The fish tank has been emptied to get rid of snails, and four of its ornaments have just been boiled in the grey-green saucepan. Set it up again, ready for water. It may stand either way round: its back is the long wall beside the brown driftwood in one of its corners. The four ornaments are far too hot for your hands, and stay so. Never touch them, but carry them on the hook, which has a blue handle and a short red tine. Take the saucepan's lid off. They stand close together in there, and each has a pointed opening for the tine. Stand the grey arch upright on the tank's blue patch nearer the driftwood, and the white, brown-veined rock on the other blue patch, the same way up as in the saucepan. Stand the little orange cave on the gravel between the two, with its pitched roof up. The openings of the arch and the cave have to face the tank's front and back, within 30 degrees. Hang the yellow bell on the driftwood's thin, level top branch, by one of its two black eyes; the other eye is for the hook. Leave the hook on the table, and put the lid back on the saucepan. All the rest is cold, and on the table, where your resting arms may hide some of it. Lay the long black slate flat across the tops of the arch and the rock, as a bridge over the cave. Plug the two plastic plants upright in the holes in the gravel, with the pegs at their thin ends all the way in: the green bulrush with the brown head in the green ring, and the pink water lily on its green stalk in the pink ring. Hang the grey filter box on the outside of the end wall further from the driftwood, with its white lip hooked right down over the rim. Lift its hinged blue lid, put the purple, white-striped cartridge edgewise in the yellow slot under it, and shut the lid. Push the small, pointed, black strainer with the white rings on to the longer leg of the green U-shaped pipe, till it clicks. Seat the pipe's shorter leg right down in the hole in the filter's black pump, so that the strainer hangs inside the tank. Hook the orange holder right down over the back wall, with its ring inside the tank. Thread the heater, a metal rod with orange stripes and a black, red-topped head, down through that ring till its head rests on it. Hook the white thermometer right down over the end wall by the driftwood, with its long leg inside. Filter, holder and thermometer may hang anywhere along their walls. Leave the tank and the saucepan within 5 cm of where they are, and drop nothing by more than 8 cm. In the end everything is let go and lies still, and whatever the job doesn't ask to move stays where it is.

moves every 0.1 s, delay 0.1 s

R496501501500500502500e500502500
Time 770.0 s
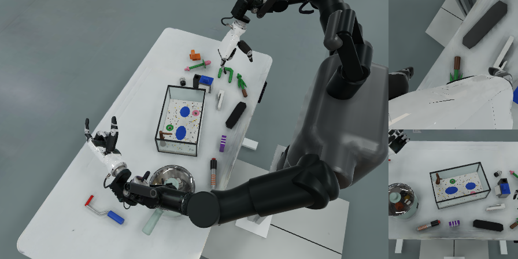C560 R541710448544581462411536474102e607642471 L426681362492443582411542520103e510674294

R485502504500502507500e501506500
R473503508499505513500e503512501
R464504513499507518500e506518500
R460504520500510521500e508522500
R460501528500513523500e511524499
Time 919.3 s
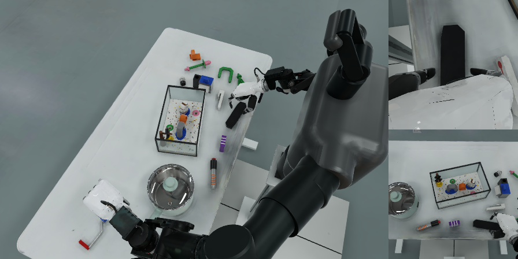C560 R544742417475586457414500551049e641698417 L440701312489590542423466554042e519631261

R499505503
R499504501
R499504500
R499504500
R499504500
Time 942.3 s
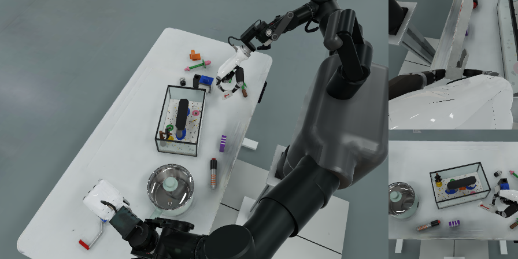C560 R532716419510572431403522509023e611655470 L440701312489590542423466554043e519631261

R501500484490502497490e497506499
R501499479487503496490e497508498
R501498475485504495490e496511498
R500495471483504495490e495513497
R499493468481505494490e494514496
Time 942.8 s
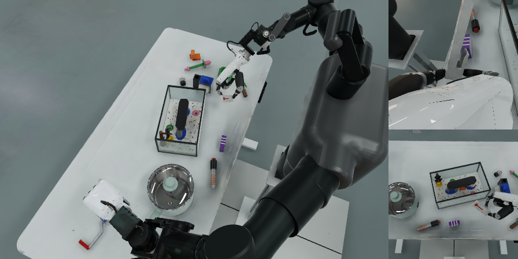C560 R532714409509555417405529509023e609658469 L440701312489590542423466554043e519631261

R498491467478506492490e493515495
R497488466476506491490e493517494
R495486467475507490490e494518493
R493483468474508489490e494519492
R491482470473509488490e494520491
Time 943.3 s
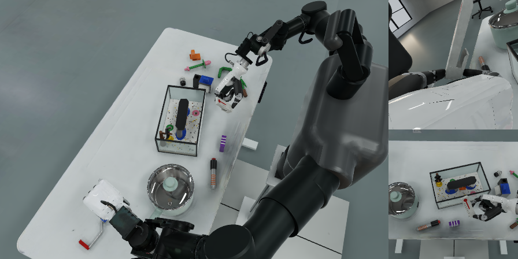C560 R529707393503514401411545504023e606666467 L440701312489590542423466554043e519631261

R489480473472510487490e495521490
R486480476471511486490e495521489
R484481480471511485490e495522488
R483483484471511484490e496522486
R481485488471511482490e496522485
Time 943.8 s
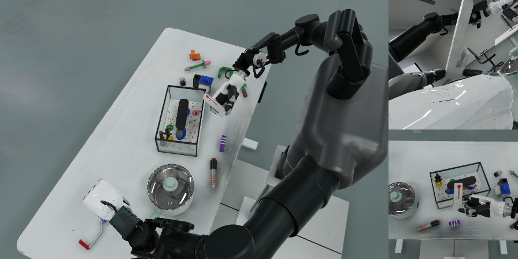C560 R522695382480464409424564492023e603676462 L440701312489590542423466554043e519631261

R480488491470511481490e497522484
R479492494471511480490e497522483
R480497496472510479490e498521482
R480500497472510479490e498520481
R480505498472509479490e499520480
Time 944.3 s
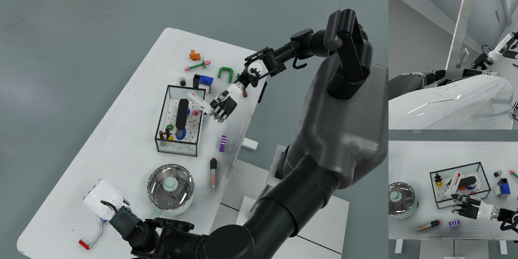C560 R510690379447436444444576467023e602686454 L440701312489590542423466554043e519631261

R482510498473508478490e499519480
R484513497474508477490e500517480
R486516496475507478490e500516480
R488518494476505479490e501515479
R490520493476504479490e501514479
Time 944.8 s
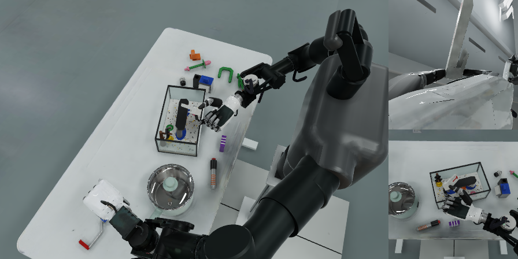C560 R501695380417446485466569436023e601694445 L440701312489590542423466554044e519631261

R493520491477504480490e502513480
R495520490479504481490e502511481
R497519488480503482490e502510482
R498518487482501484490e502509483
R500516487484501485490e502508484
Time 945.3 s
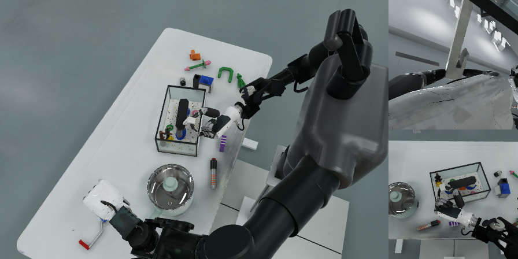C560 R497704376403475507481548414023e601700436 L440701312489590542423466554044e519631261

R501514488485501487490e502506486
R501512488487500489490e501505487
R501510489489500490490e501504489
R501507491491500492490e501503491
R502506493493500495490e501503493
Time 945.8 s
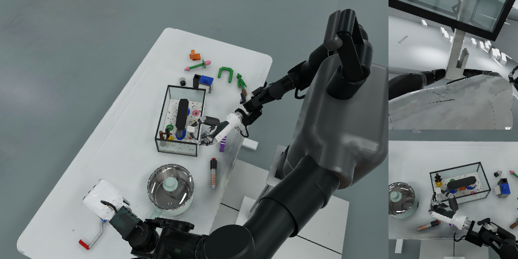C560 R497710371401497511488529405023e601702430 L440701312489590542423466554044e519631261

R501504496496500497490e501502496
R501502497e501501498
R501502498
hold
hold
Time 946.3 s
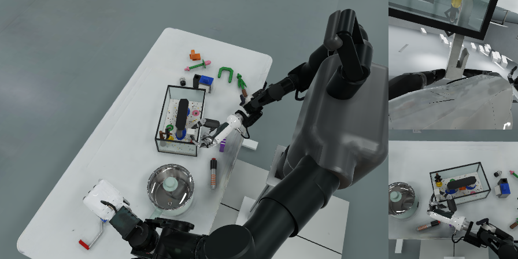C560 R497711369401501511490525404023e601703428 L440701312489590542423466554044e519631261

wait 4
R500504498500501499490
R499507495
R499506495
R499503495e492497504
R499502493e490496505
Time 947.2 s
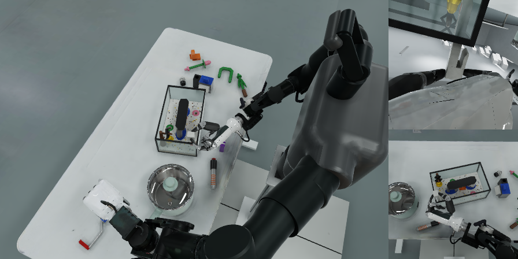C560 R497714367401503512489524404023e601703427 L440701312489590542423466554044e519631261

R497503499
R499506500
R499505500
R499504500e493497506
R499504500e492496507
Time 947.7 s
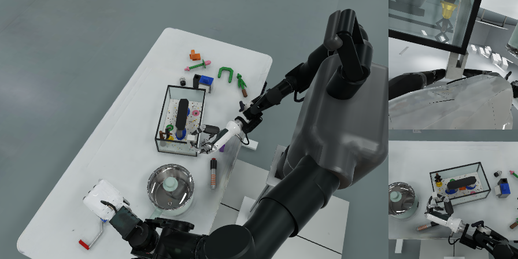C560 R497717366401503512489524404023e599703428 L440701312489590542423466554044e519631261

R498503502
R499503503
R499503502
R499504502
R499504502e493496506
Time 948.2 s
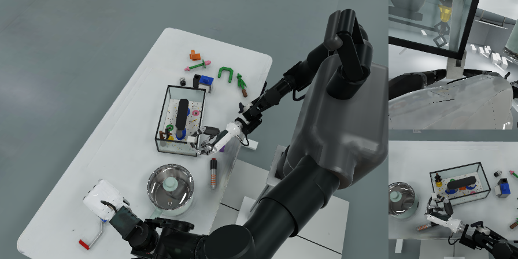C560 R497718366401502511489524403022e597702429 L440701312489590542423466554044e519631261

R499504502e492496507
R498504503
R499505503
R499505503
R499506503
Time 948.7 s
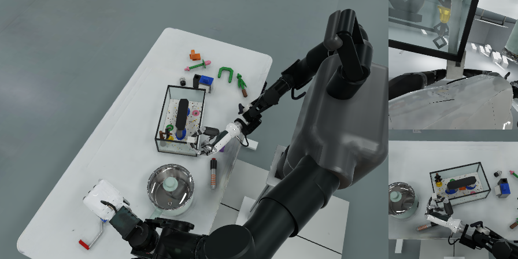C560 R497719366401501511489523403022e595701430 L440701312489590542423466554044e519631261

R499506503
R499507502e494496505
R499508503e493496505
R499508503502500498490
R500508503
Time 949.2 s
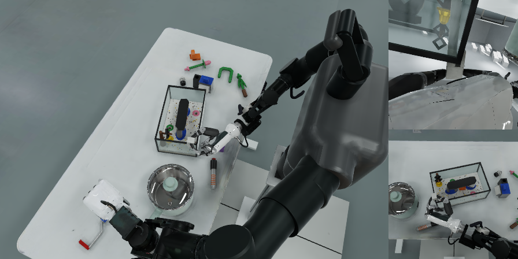C560 R497719366401501512489523403022e593700431 L440701312489590542423466554044e519631261

R500508503
R500509503
R500509503
R500508503e497498503
R500508503e497498504
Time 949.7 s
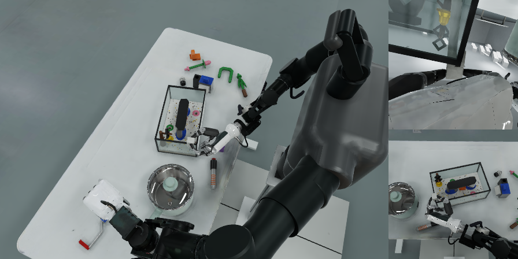C560 R497720366401501512489523403022e593700431 L440701312489590542423466554044e519631261

R500507503
R500507503
R500507503
R500507503
R500507503
R500507503
R500507503
R500507503
R500507503
R500506503
R500506503
R500507503502500498526
R500506503502500498526
R500506503501501498517
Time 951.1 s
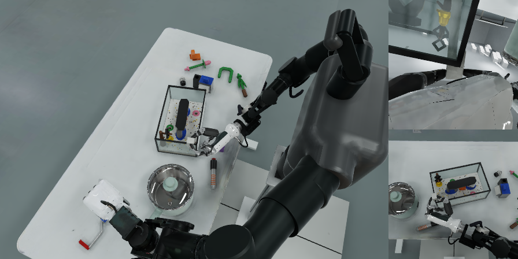C560 R497721366401502512489524404027e592699432 L440701312489590542423466554044e519631261

R500499501499500501505
hold
hold
hold
R500493499
R500487499
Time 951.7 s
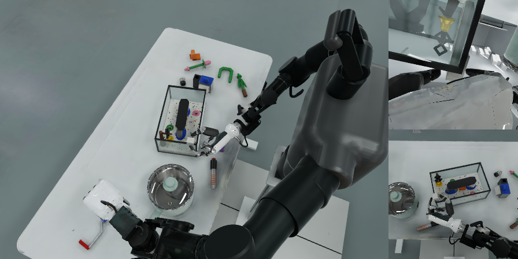C560 R497722367401503512489524404035e592699432 L440701312489590542423466554044e519631261

R500484500
R500485501
R500490501
R499489501
R499486501e494494509
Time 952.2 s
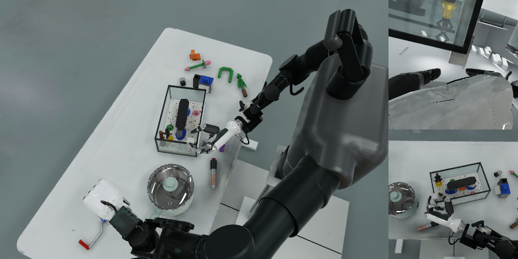C560 R497716366401503512489524404035e592698434 L440701312489590542423466554044e519631261

R500484500e493493510
R499483501
R499489501
R499495501
hold
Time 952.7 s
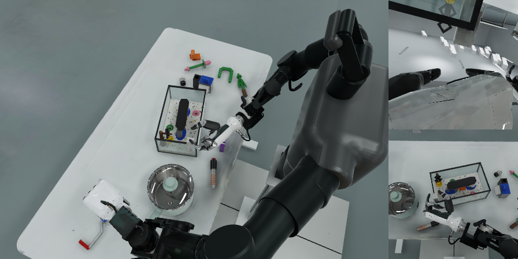C560 R497710366401503512489524404035e591696437 L440701312489590542423466554044e519631261

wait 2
R500499507e504500504
R502498523498501499500e515500510
R508498544497503498500e531499518
R515499559498503498500e543495524
R522498565e550490526
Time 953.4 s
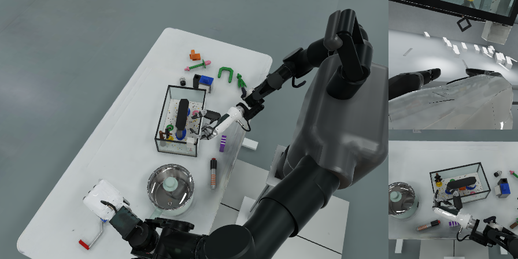C560 R498706379401503514487521403035e599695442 L440701312489590542423466554044e519631261

R529496563501500499500e551485525
R532496553503498499500e547482521
R529498539504498498500e537482516
R520500522503498498500e524487509
R510502508e510494504
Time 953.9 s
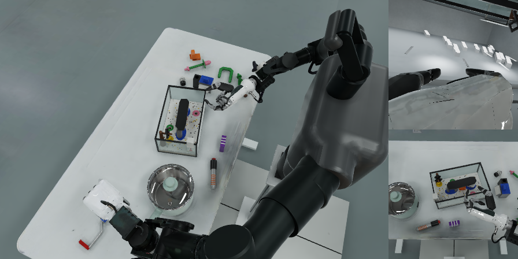C560 R511701404401502512489523403035e619689451 L440701312489590542423466554044e519631261

R504503501
R501501500
R501501500
hold
R501502502498502500500e503503497
R501506507493508500500e509509488
R502513515486517499500e518517476
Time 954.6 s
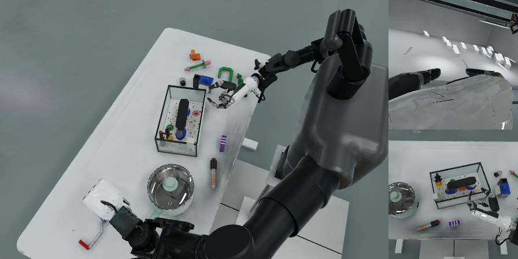C560 R513702406401503514487522403035e623689450 L440701312489590542423466554044e519631261

R508523525481525498500e527521463
R517534535479532496500e535520452
R530545542479538493500e539516443
R546554545480542490500e541508437
R562558544483542488500e539500434
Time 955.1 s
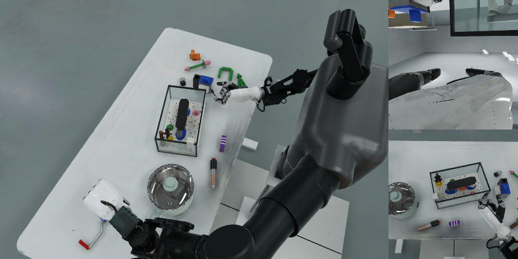C560 R521716424423517561438495422035e636696430 L440701312489590542423466554044e519631261

R572556537488540487500e533492437
R573549526492535486500e525488445
R562537516494527487500e517488457
R541523508496517492500e510491473
R518510502498507497500e504496488
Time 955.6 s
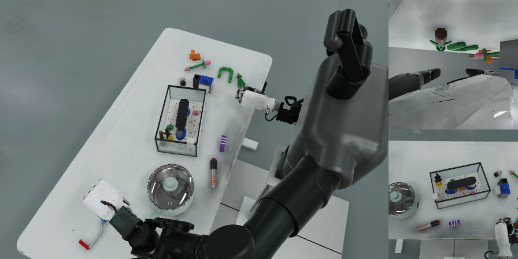C560 R553737439474539588404502471035e649693404 L440701312489590542423466554044e519631261

R505503500
hold
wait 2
R500504501500500500494
R500508502500500500494
R498508502
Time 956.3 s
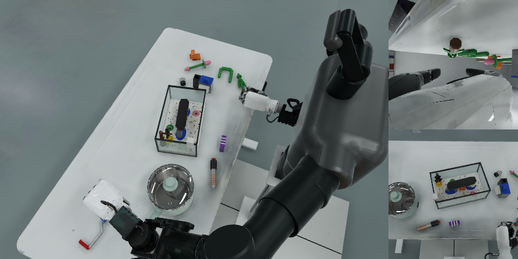C560 R556740440479540589403504475035e649692402 L440701312489590542423466554044e519631261

R497507502e495505516
R498506502e495505519
R498504506
R498503503
R498503502
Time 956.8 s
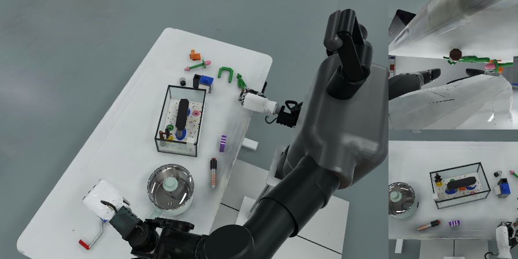C560 R556744441479541589403504475035e647694407 L440701312489590542423466554044e519631261

R498503502
R498504502e496503509
R498503502e496503510
R498502503
R498502502
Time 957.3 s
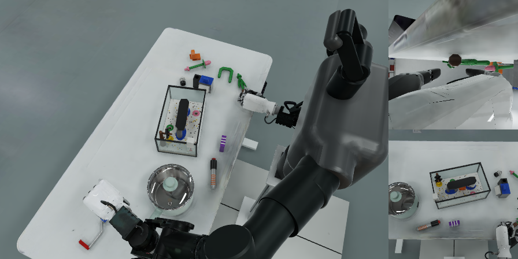C560 R556745442479541589403504475035e646695409 L440701312489590542423466554044e519631261

R499503501
R498502501
R499501501
R498501501
R499502501
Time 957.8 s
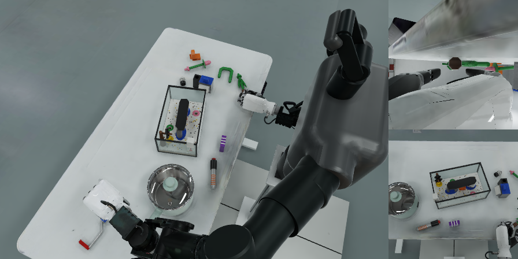C560 R555747442479540589403504475035e646695409 L440701312489590542423466554044e519631261

R498502501
R498502501
R498502501
R498502501e497502506
R498502501e497502506
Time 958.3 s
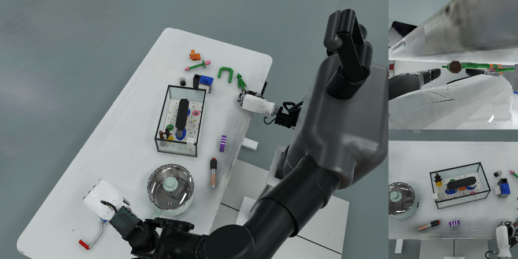C560 R555748442479541589403504475035e645696409 L440701312489590542423466554044e519631261

R499501502501500500468
R499501501501500500468
R499501501500500500490
R499501501500500500490
R499500500500500500490
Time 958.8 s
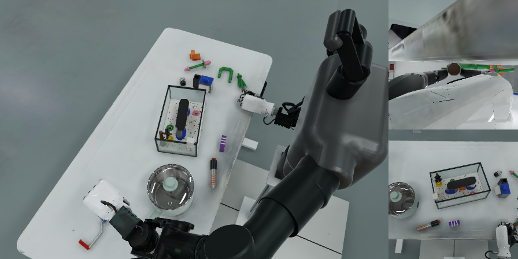C560 R555748443479540589403504475016e644696411 L440701312489590542423466554044e519631261

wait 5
R498495500
R496489499501499501490
R496485498
R497486498501498501490
R496486499
R497486499502499501490
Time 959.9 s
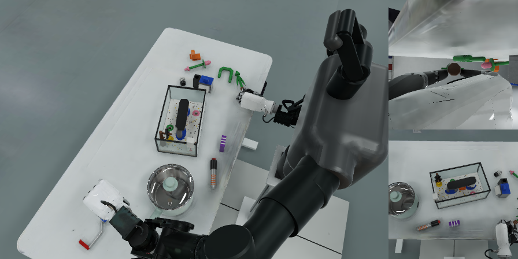C560 R552743442477540589404502474016e645696412 L440701312489590542423466554044e519631261

R497486499
R495487498502498502490
R493487497504497503490
R492488496504496504490
R491487497504496504490
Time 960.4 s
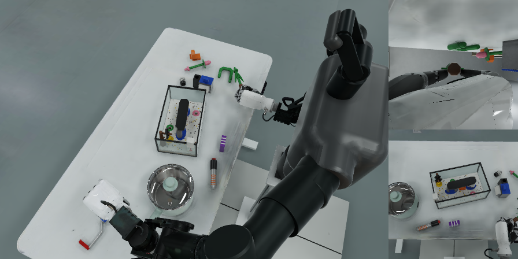C560 R550737441473535590404501471016e646695413 L440701312489590542423466554044e519631261

R491487497504496504490
R491487497503497504490
R491487496503497504490
R492489497503497503490
R493489497503497503490
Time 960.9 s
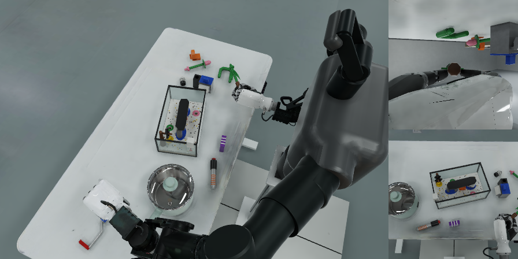C560 R545731439466529590406497466016e644696414 L440701312489590542423466554044e519631261

R492488496504496503490
R491487495505496504490
R491487496504496504490
R492488496504497504490
R492487495504497504490
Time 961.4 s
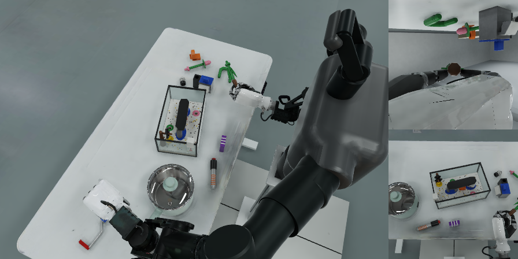C560 R541726437460522589408494460016e643697416 L440701312489590542423466554044e519631261

R491488495504496503490
R494492497503497502490
R495491497503498503490
R493489495504497503490
R492488494505496503490
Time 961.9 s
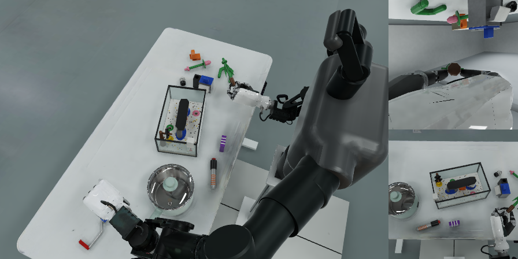C560 R538722435455515588411493456016e641697418 L440701312489590542423466554044e519631261

R492487494505496504490
R492487495505497504490
R492488495505497504490
R494490495504497503490e494501509
R494489495504497503490e494500510
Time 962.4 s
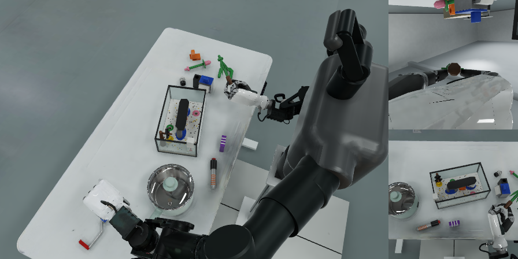C560 R534716432450506586414492450016e639698420 L440701312489590542423466554044e519631261

R493487496505496503490
R492487494506496503490
R493487493506496503490
R493487494505496504490
R493488494505497504490
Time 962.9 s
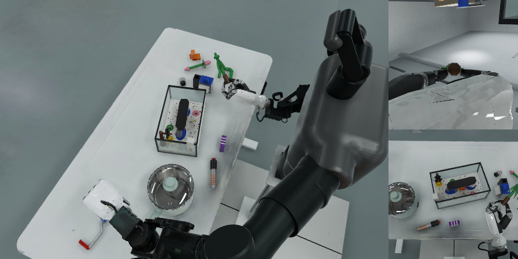C560 R530711429444496583417492444016e637699423 L440701312489590542423466554044e519631261

R495491495504497503490
R495492495504497502490
R494490493505497503490
R493488492506496503490
R493487493506496503490
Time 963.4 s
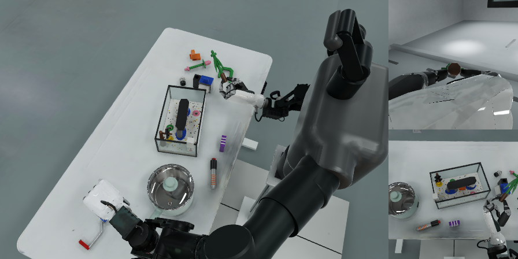C560 R527706426441488580421493440016e634699425 L440701312489590542423466554044e519631261

R494487493506496503490
R494488493505496503490
R494489493506496503490
R494488492507496504490
R495489491507496503490
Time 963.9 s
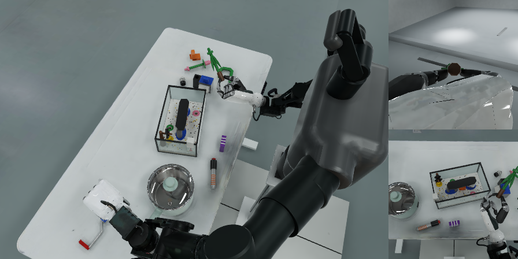C560 R524700423437477574425496434016e631700428 L440701312489590542423466554044e519631261

R495489491507496503490e491498512
R494488492506496503490e490498513
R495489496505498503490
R497490494506497503490
R496489492507496503490
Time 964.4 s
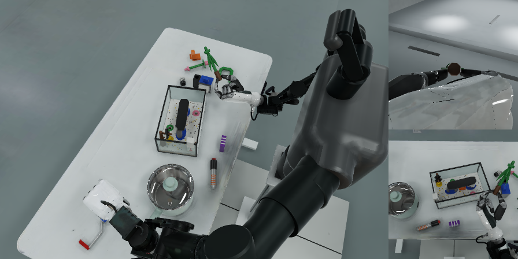C560 R521696419434467568428500430016e628699432 L440701312489590542423466554044e519631261

R495489491507496503490
R495488491507496503490
R496489491507496503490
R496489491508496503490
R496489490508496503490e490495514
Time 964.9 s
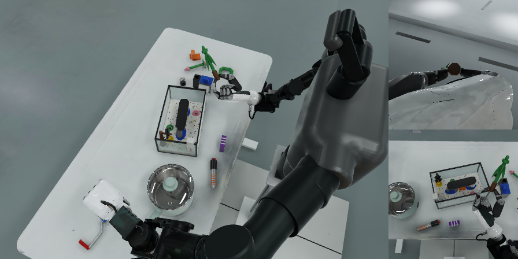C560 R519691415432457559433506426016e625699436 L440701312489590542423466554045e519631261

R496488490508496503490e489494515
R496486492509496504490
R497490493507496503490
R497492492507496502490
R497490490509496502490
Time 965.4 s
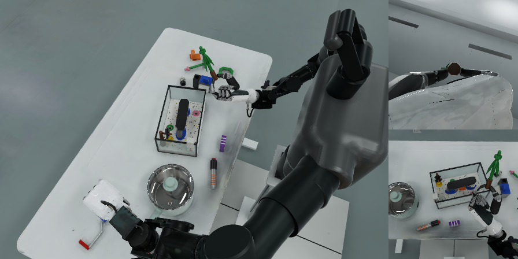C560 R516686411430447548437513423016e620697441 L440701312489590542423466554045e519631261

R497489490510496503490
R497489490510495503490
R497490489510495503490
R498490489511495503490
R498490489511496503490
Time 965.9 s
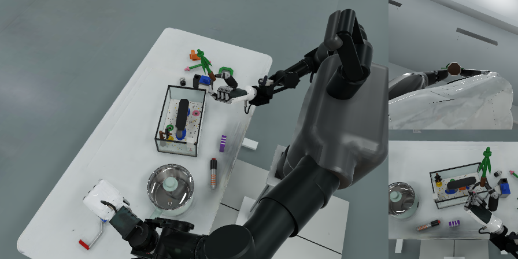C560 R515681406429438533442524422016e617694445 L440701312489590542423466554045e519631261

R498491491509496502490
R498492490509496502490
R498492489511495503490
R498491488512495503490
R500493492508497502490
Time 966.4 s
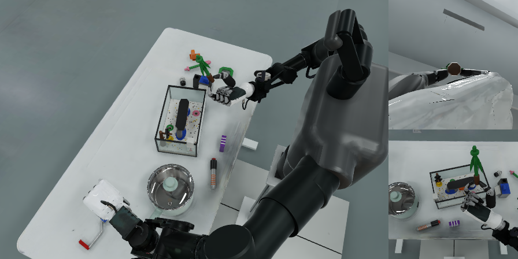C560 R513677400430431517446536424016e614691449 L440701312489590542423466554045e519631261

R500494492509496502490
R499494489513495503490
R499492490513495503490
R499493489514495503490
R499493488516495503490
